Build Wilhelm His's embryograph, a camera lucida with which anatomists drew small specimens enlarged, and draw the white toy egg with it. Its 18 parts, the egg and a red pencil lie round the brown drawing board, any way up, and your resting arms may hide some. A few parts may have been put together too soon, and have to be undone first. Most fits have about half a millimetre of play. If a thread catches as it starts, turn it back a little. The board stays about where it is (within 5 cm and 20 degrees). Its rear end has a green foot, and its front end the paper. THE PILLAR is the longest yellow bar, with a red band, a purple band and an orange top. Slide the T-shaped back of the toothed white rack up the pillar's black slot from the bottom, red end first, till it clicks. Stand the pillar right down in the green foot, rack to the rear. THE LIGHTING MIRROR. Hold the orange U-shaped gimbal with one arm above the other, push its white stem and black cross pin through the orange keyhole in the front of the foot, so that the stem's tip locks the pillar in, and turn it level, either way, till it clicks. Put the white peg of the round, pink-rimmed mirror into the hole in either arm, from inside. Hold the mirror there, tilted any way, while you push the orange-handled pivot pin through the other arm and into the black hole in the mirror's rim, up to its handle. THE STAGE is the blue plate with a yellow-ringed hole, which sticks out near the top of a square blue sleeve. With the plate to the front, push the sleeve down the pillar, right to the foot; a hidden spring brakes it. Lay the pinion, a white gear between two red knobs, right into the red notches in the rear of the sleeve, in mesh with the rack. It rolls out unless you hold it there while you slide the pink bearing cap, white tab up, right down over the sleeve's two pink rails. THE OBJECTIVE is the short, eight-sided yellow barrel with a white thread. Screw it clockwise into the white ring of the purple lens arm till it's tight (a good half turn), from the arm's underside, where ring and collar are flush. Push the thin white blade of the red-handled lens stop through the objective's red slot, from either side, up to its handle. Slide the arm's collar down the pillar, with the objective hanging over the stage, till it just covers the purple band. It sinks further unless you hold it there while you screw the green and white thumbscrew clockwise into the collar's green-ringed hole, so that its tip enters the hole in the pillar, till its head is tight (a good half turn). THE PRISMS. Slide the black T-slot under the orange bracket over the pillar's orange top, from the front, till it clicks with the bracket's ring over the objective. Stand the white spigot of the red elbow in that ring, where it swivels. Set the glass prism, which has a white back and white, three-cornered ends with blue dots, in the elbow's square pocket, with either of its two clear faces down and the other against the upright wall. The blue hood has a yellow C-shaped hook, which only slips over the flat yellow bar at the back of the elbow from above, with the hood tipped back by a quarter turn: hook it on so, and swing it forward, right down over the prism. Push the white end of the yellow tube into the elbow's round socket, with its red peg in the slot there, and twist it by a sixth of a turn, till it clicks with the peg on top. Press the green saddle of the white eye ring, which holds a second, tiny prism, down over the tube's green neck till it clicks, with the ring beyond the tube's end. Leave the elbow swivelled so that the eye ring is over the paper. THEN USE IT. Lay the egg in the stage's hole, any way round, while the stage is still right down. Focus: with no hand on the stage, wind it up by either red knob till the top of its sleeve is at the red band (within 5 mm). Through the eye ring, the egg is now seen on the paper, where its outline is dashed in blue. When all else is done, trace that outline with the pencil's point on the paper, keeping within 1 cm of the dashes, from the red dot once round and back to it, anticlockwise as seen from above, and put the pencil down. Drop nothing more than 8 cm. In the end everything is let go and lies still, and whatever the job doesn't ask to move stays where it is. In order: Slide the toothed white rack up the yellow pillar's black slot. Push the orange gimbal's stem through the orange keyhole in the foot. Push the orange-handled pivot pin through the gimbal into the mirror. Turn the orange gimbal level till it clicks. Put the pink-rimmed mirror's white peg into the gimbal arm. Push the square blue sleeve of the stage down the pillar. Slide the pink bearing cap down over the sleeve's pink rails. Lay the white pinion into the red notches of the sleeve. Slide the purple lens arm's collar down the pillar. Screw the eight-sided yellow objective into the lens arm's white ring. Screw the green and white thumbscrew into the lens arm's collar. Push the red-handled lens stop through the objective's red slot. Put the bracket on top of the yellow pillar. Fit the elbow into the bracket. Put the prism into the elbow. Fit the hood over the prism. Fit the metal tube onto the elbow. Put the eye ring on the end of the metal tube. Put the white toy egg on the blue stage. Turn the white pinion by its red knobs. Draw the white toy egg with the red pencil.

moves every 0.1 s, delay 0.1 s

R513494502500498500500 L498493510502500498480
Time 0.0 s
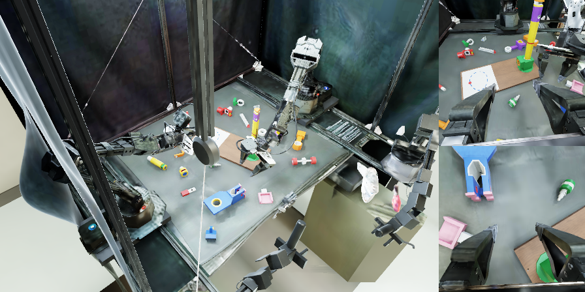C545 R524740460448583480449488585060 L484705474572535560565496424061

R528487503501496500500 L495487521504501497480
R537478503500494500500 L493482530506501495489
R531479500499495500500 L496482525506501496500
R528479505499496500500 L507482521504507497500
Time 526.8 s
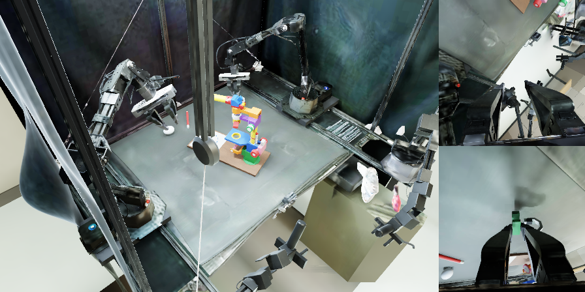C545 R519741584508595469596485478011 L461668447551585486586449505032

R467475477492510509490 L489499531508507514500
R465478475491511509490 L490499532509507514500
R468482478491510509490 L491498529508506513500
R468483477491510508490 L491497531509506513500
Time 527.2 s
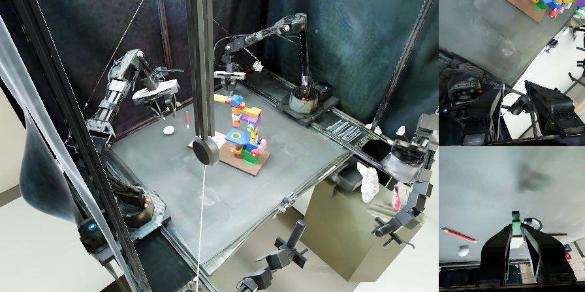C545 R510734576496591459595490469011 L457669458535593490593465495032

R466481476489512508490 L491496534509507514500
R469483479491510507490 L493495529508506512500
R469483479490511507490 L494495530509506513500
R468482478488512507490 L493494534510506515500
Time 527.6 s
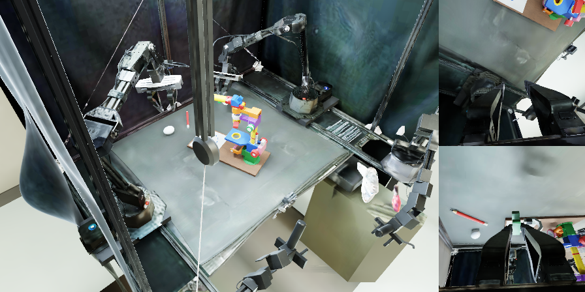C545 R500729568484585450591493458011 L455670470519598494597480485032

R471483481489510506490 L495493529509506513500
R471481480489510505490 L495492531509506513500
R468478479487512505490 L496491536510506514500
R473481482489510504490 L497491529509505512500
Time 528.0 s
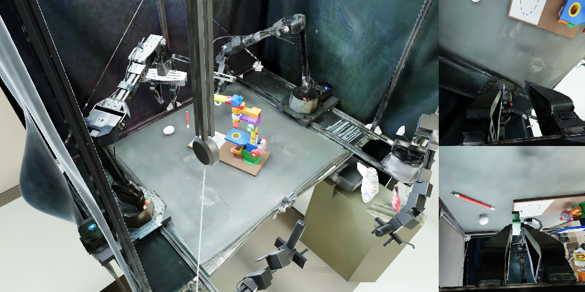C545 R491724560472577442585491448011 L453670481502600501597498477032

R473479483488511505490 L498490530509506513500
R470475481487512505490 L498489535511506515500
R475479485489510504490 L500489528509505512500
R474478485488510503490 L502488529510505512500
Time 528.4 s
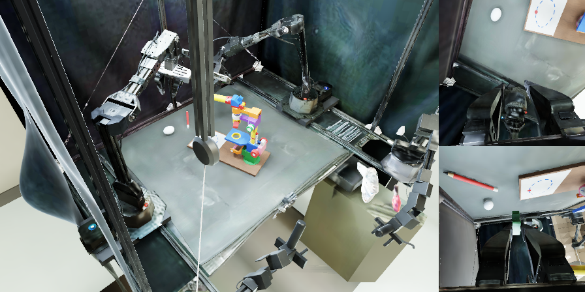C545 R483719553462567437578487439011 L453670493486599509594516470032

R471475484485512503490 L502485534511506515500
R476479488489509503490 L502486526510504512500
R476476487488509503490 L504486527510504512500
R473473486485511503490 L505484532512505515500
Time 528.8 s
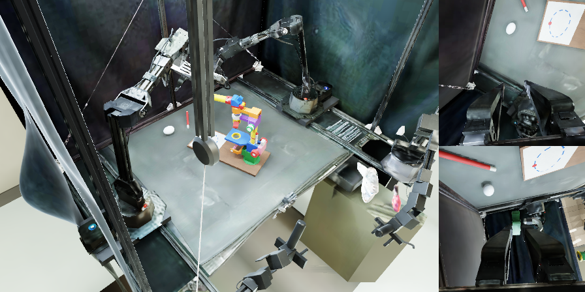C545 R476713548453557433571479433011 L454670504471594518588533466032

R479478490488509502490 L504485524510504511500
R478476490487510502490 L505484525511504512500
R475472489484511502490 L504483532513504515500
R480478491488508501490 L503484524511503511500
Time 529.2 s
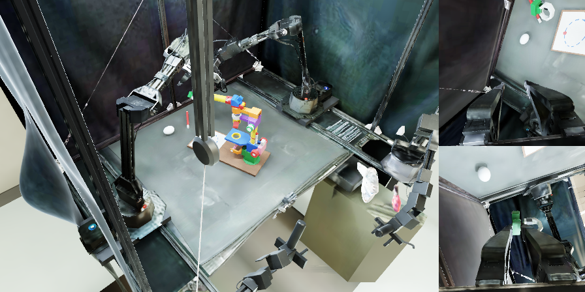C545 R469707544444546431563469429011 L456669515457586527578550463032

R481476491487508501490 L497491521510502509500
R477472491483511501490 L490497523510501509500
R475469490480512500490 L491496517508500506500
R475469490480512500490 L493494507505500503500
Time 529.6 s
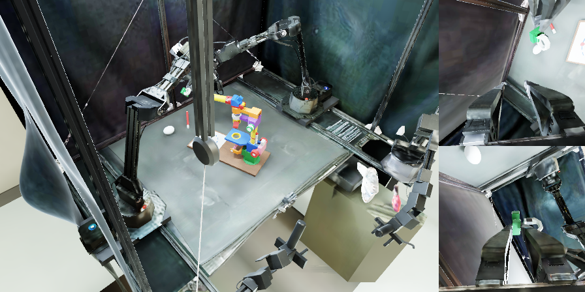C545 R463700541436535431554457428011 L456671524449578535570562465032

R482476494486508500490 L493489500504499501500
R484478496487507500490 L493488498503499501500
R485478498487507500490 L493487498504498500500
R485478498487507500490 L493488498504498500500
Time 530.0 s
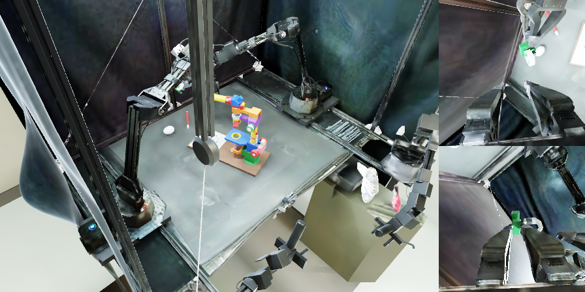C545 R458695538430525433546444431011 L456672525447577536568564464032

R489481498490505501490 L494488498503499499500
R490484499491505501490 L496490498
R490484500492504500490 L497492498
R491484500492504500490 L499496499
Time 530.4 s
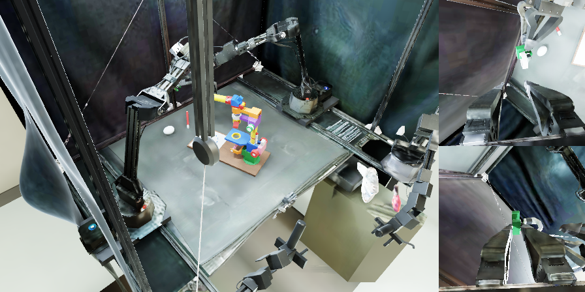C545 R455691537426519435541436435011 L455670525447576537569564466032

R491483500492504501490 L500498500
R491484500491504501490
R491484499491504500490
R493487500494503500490
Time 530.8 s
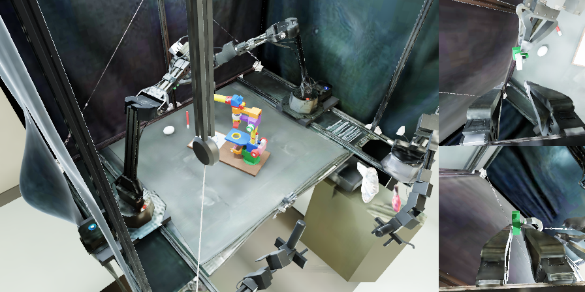C545 R453689537423514437537431438011 L455669525447576538569564466032

R495488500496501501490
R496489501497501502490
R496490502
R497491501
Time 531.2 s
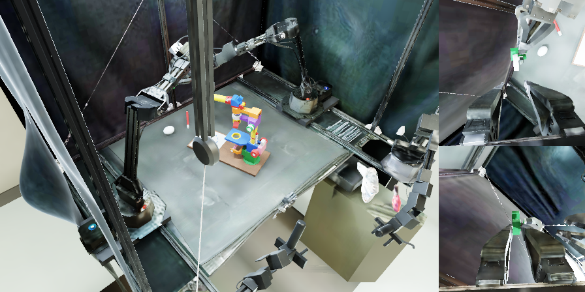C545 R452688537423513438536428440011 L455669525447576538569564466032

R497490500
R498492500
R499495501
R500497500
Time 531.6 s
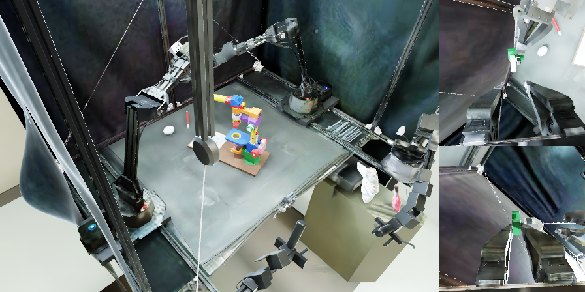C545 R451686537422512438536428441011 L455669525447576538569564466032

R500497500
hold
hold
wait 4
L494506504502500500487
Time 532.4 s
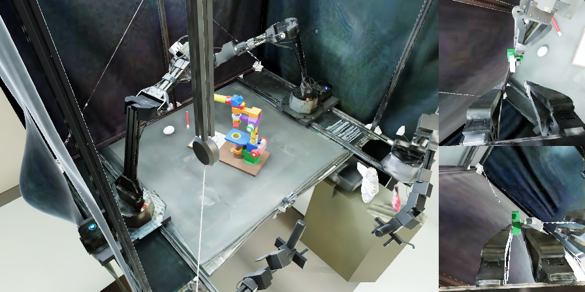C545 R451686537422511438537428441011 L455669525447576538569564467032

L488511508503499499487
L488510506502499499493
L490511504
L492512503
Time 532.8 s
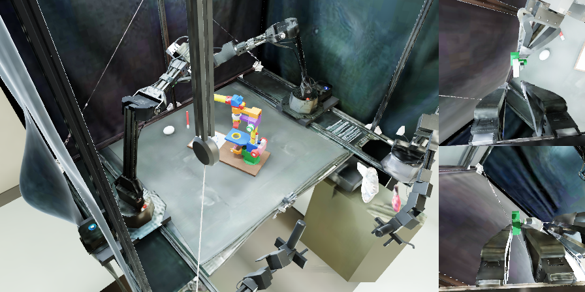C545 R451686537422511438537428441011 L452671527448576540570564469021

L495510501
L494510501
L494510501
L494511502
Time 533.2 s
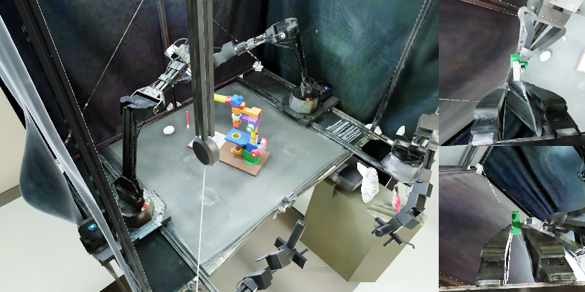C545 R451686537422511438537428441011 L450674528449576540570564469021

L495508501
L495508500
L496509500
L495510500
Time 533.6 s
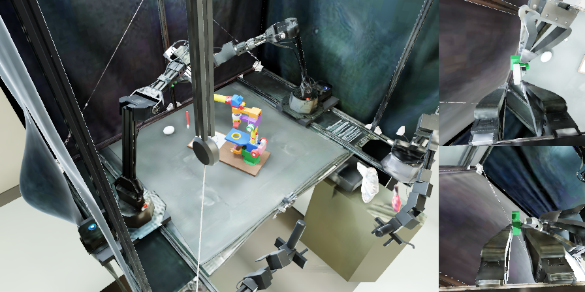C545 R451686537422511438537428441011 L449676529449576540570564469021

L496509499498500501500
L497506499
L498504498
L498504498
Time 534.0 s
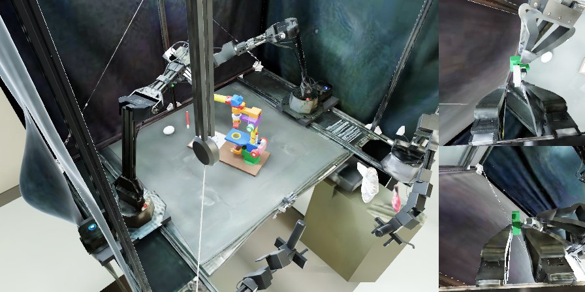C545 R451686537422511438537428441011 L448677529448576540570564469021

L499505498
L499504498
L499503499
L499502499
hold
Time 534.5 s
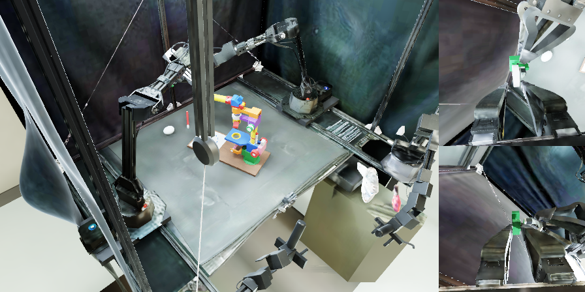C545 R451686537422511438537428441011 L448678529448576539570564469021

hold
hold
hold
L500500500500500500479
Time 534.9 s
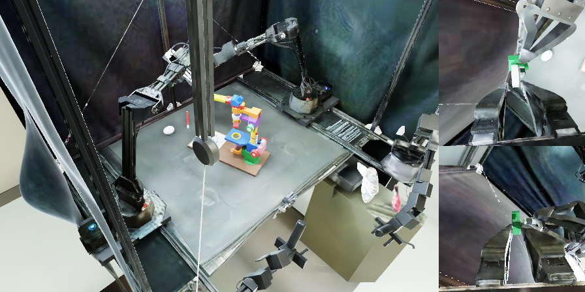C545 R451686537422511438537428441011 L448678529448576539570564468021

L500499501500500500479
L500500500500500500492
L500499500500500500492
L499500500500500500492
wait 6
R499500501500500500514
R499499501500500500511
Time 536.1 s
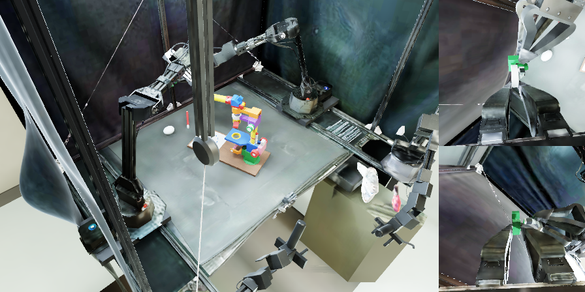C545 R451686537422511438537428441012 L448678529448576539570564468008

R500499502500500500508
R500498503
R509496513
R518495523
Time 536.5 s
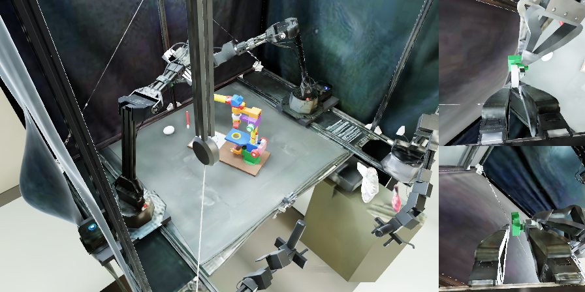C545 R452686537422511438537429441021 L447678529448576539570564468008

R524496525500501501500
R525498521501500502500 L500500500
R523498507506496506500 L500505494500493494492
R520497498510493511500 L500510487500487489492
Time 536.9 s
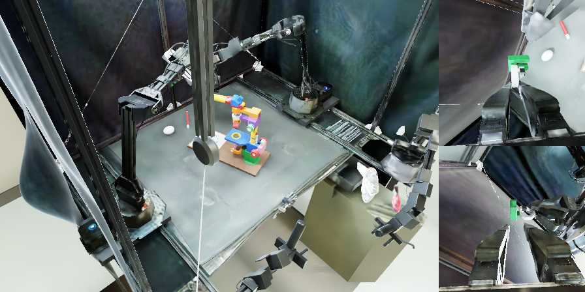C545 R459683544422509438540431440021 L447678529448576538571563469008

R517498495513492513500 L501512483499484485492
R516498495513492513500 L501511483499483484492
R515498496513493514500 L503511483498483484492
R515498496512493514500 L505511482498483485492
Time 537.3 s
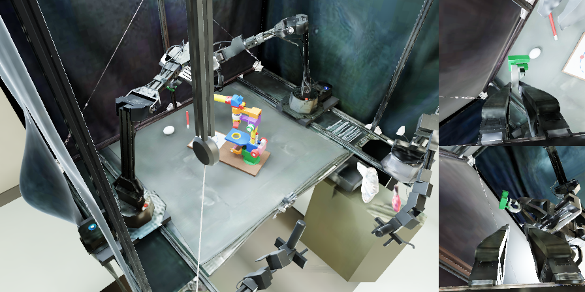C545 R465681542427507431557450435021 L448682523456585529585550483008

R515498496512493515500 L506511482498482485492
R514499496512493515500 L507510482497482485492
R515499496512493515500 L508509482496482485492
R514499497512494515500 L508508482496482486492
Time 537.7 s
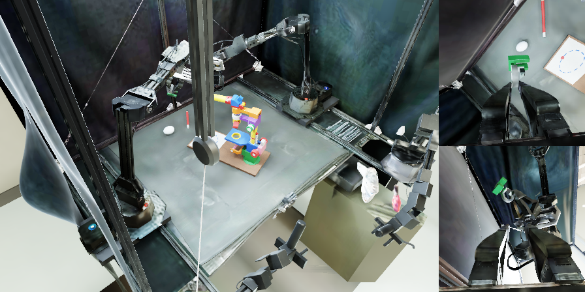C545 R471678539433504426571473435021 L450686517466592519594534502008

R514499496512494516500 L510508482496482486492
R514500496511494516500 L510507482495482486492
R514500496510493516500 L511506482494482487492
R513500497511493516500 L511505483494481487492
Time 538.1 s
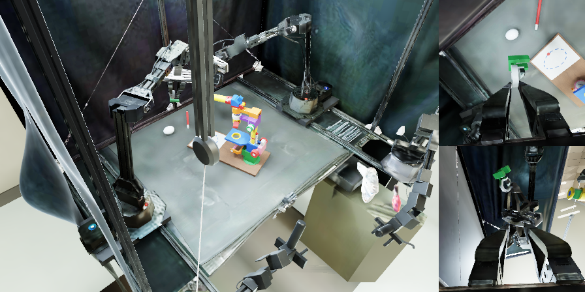C545 R476676537439501421579499439021 L454688511479597509596518523008

R513500497510494516500 L512504483493481488492
R512499497510494517500 L513503483493482488492
R512499497510494518500 L513503483492482488492
R512500497510494518500 L514501483491482488492
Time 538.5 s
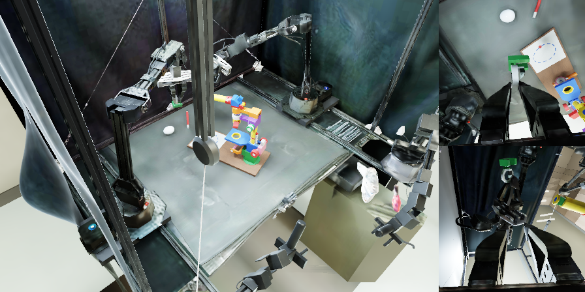C545 R480675535446499416581524447021 L458689505492600499589507544008

R511500498509494518500 L514501484490482488492
R510500498508494518500 L514500485490482489492
R510500498508495518500 L514498486490482489492
R509500498508495518500 L515498486489482489492
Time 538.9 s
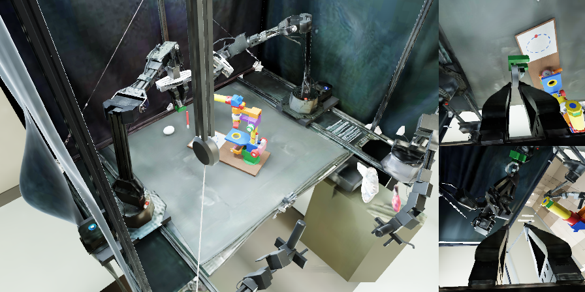C545 R485674533453497412576549458021 L462688500507599489577502563008

R508500498508495519500 L515497486489482489492
R508499498508494519500 L515496487488482490492
R507499498507494520500 L515495488487483490492
R506500499507494520500 L515495488486483490492
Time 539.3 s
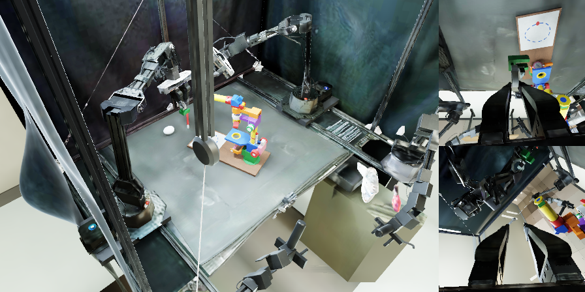C545 R489672532460496408565570469021 L467687496522596480561502579008

R504502499506495520500 L515493489486483490492
R504502499506495520500 L515493490486483490492
R504502498506495520500 L515491491486484490492
R504502498505494520500 L515491492485484491492
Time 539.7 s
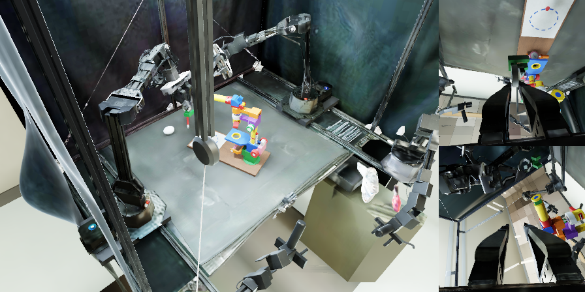C545 R492671530468494405546586479021 L472684492537589473543510590008

R503502499505494520500 L515491494484485491492
R503502498504494520500 L514491495483485491492
R503502498504495520500 L514491497483485491492
R502503498504495520500 L513491498482485491492
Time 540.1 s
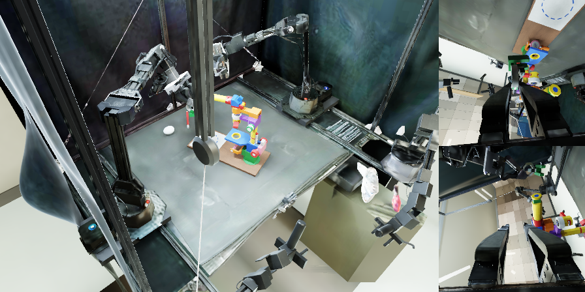C545 R495670530477493403524596487021 L477680490551580467526522594008

R502503498503495521500 L513491500482486491492
R501504498503494521500 L513491502481486491492
R500504497503494521500 L512492503481486491492
R499505497503495520500 L512493505480486491492
